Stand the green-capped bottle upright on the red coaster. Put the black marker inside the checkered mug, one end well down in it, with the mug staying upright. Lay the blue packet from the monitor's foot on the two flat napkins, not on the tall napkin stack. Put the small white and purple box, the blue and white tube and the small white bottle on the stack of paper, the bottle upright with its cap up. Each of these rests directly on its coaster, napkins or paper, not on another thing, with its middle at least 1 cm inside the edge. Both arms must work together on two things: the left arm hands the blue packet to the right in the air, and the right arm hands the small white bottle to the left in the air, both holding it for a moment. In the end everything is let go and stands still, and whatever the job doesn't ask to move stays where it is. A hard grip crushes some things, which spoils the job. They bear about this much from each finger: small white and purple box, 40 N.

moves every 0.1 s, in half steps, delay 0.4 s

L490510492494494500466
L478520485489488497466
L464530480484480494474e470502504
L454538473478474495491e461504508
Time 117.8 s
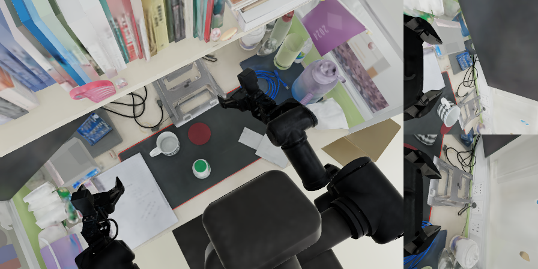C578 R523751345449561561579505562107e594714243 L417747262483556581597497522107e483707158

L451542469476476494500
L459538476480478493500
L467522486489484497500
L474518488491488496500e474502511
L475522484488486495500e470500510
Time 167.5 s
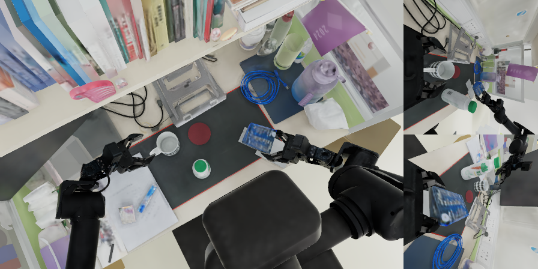C578 R558765294421551533538499592070e646676239 L456747289574547549555500417072e430695182

R518532491501508502490
R509518496
R503518497
R499520498
R499520498
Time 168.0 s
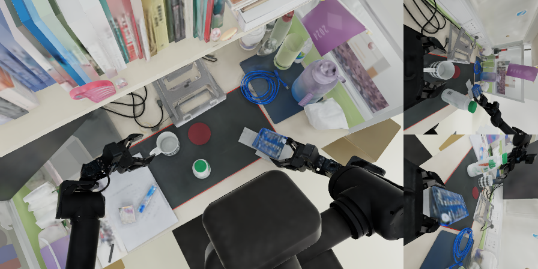C578 R567773291424550541547500588070e644679232 L456747289574547549555500417072e430695182

R498516499
R498516499
R499516498
R499514498
R499512498
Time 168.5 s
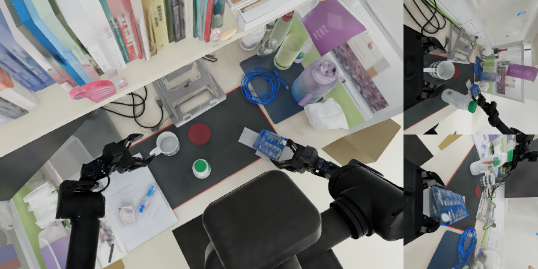C578 R568777290424550542548500588070e641682231 L456747289574547549555500417072e430695182

R497506497
R498502499
R499502498
hold
hold
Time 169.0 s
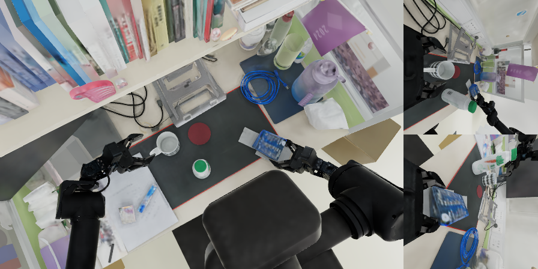C578 R568780291424550542548500588070e639685231 L456747289574547549555500417072e430695182

hold
R499500498498500501535
R499500498498500501535
R500500500500500500530
R500500500500500500512
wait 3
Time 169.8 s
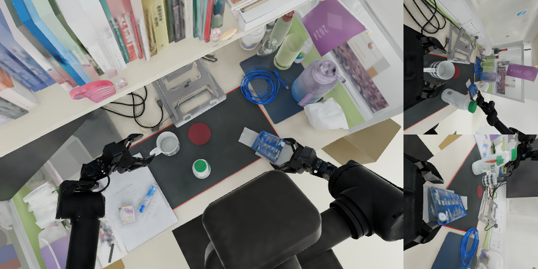C578 R568781290424550542548500588097e639685231 L456747289574547549555500417072e430695182

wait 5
R503474497
R507448496
R507418502499498498500
R504400509497498495500
R489424530496496491500
R476460541495494487500
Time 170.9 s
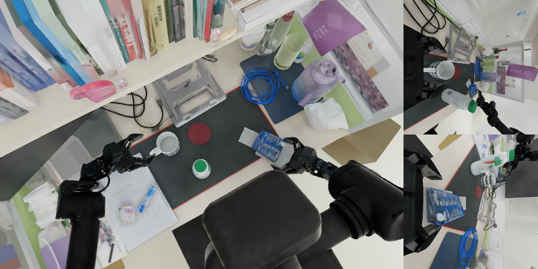C578 R567777290424550542548500588104e641682231 L456747289574547549555500417072e430695182

R465470557495496489500
R474476542498498494500
R473480546500496494500
R470486553495496489500
R460474570499496488500
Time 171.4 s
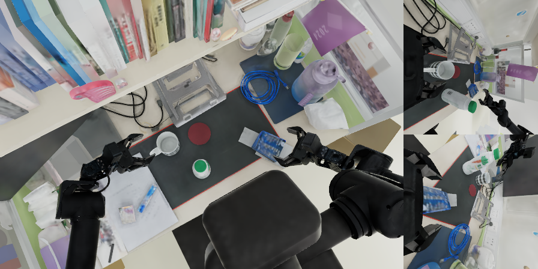C578 R565762297428557538547501588104e650669237 L456747289574547549555500417072e430695182

R470478551500498494500
R468480552500496494500
R468486558497496488500
R457472573499496490500
R467476554
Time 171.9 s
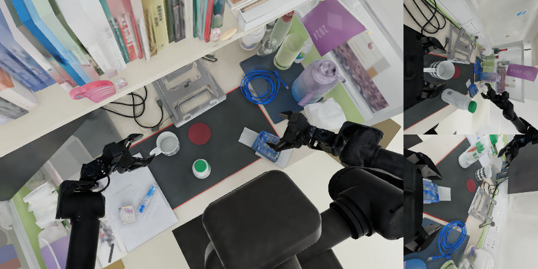C578 R559758309432565534545501589104e650670249 L456747289574547549555500417072e430695182

R468478554500496494500
R469484558495496489500
R460474578499496488500
R470476559502498493500
R476474560502496491500
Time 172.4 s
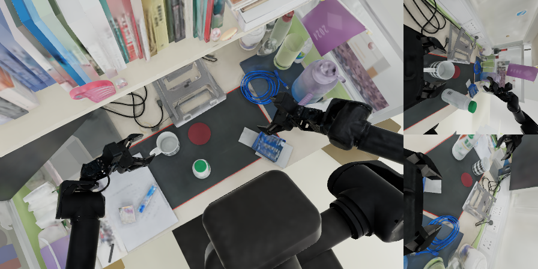C578 R552755321438572530543500590104e646674262 L456747289574547549555500417072e430695182

R486482564495492483500
R480472584497492482500
R482472565504496491500
R495474559503492487460
R514484561496484476460
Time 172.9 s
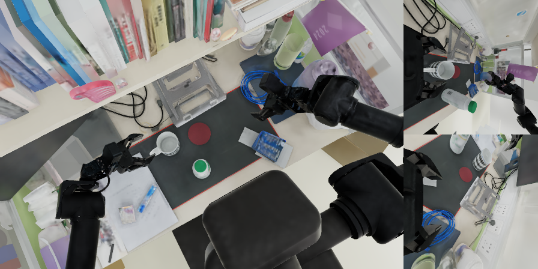C578 R546753332446581523539500592104e638678275 L456747289574547549555500417072e430695182

R508476564501488481460
R518474563503488481465
R535482557499482473477
R529482546502488483488
R532480543504488483500
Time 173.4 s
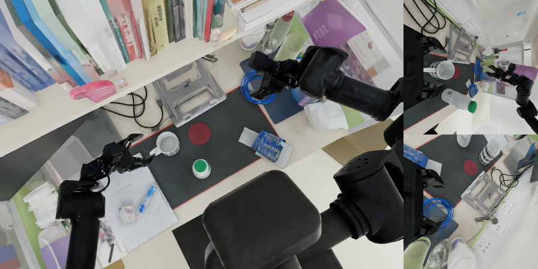C578 R547750347458589516530497595069e629677290 L456747289574547549555500417072e430695182

R551486545502482475500
R536488536502488483500
R538488534502486483500
R553488536500480475500
R542490533501488481500
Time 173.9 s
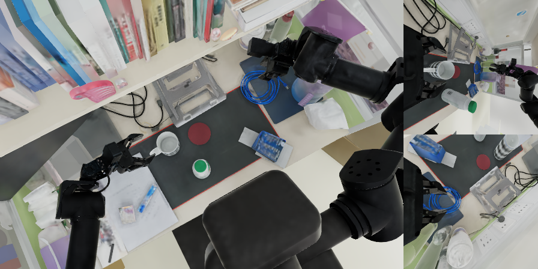C578 R555747357474596510515494599040e624671299 L456747289574547549555500417072e430695182

R542488533501488481500
R555488537500480475500
R541490531500486484500
R543490532500488484500
R553488536500482477500
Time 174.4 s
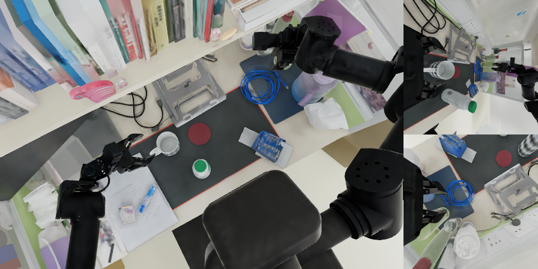C578 R566744365491599507500493600040e622665304 L456747289574547549555500417072e430695182

R541490529501488481500
R533492524500490485500
R533492524500488485500
R533492523500490485500
R525494518501490487500
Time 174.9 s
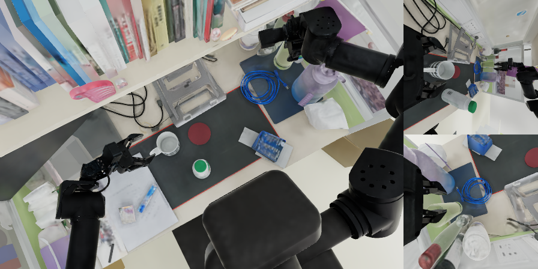C578 R578742372509599506483495598040e621662306 L456747289574547549555500417072e430695182

R518496514500494492500
R513496511500496494500
R513496511501496496500
R511498510499496496500
R513496511500496494500
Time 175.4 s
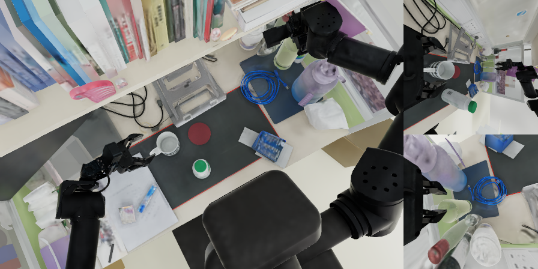C578 R586741377520598508473498596040e620661307 L456747289574547549555500417072e430695182

R513496511500494494500
R510498508500496494500
R508498506
hold
hold
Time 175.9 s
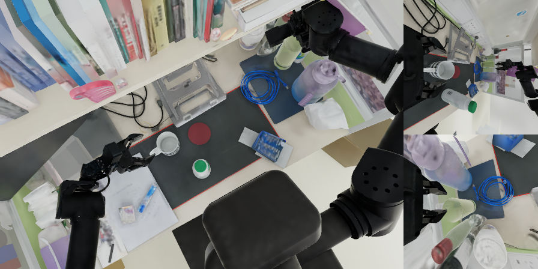C578 R589740379524597508469499595040e620661307 L456747289574547549555500417072e430695182

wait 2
R510502508499496498500
R521506515501492498500
R528508520503492495500
R530508519501494496500
R525508516501496498500
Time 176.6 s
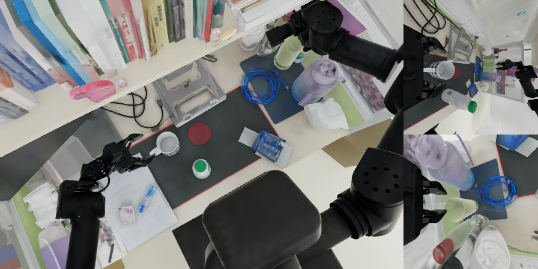C578 R590740380527596509467500595040e619660308 L456747289574547549555500417072e430695182

R518504514501496498500
R515504509
R508502506
R505504505502498499500
R505508505
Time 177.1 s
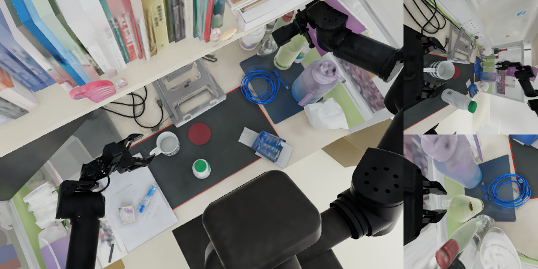C578 R596742385529595512461500592040e619660308 L456747289574547549555500417072e430695182

R509510504
R511512503
R506508500
R502504499
hold
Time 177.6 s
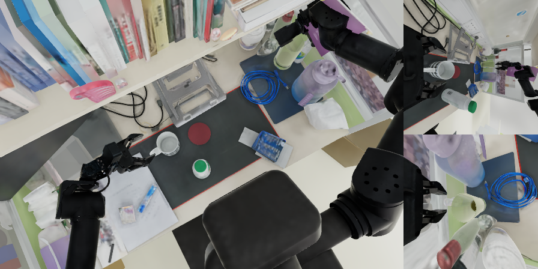C578 R598743386529595513460499592040e619661308 L456747289574547549555500417072e430695182

hold
hold
hold
R502512499
R502520499
